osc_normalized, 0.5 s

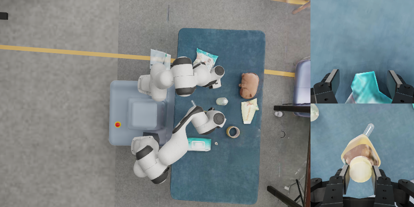R 362 59 269, 1 0 -100, -37 -93 0, 29. L 400 324 41, 2 -14 -99, -93 -37 3, 60. Camera -56 107 2014, 3 0 -100, 99 11 3

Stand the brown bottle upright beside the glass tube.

[0.146, 0.356, -0.122, 0.005, 0.003, 0.042, 0.67, -0.014, -0.010, 0.259, -0.334, -0.121, -0.032, -0.57]
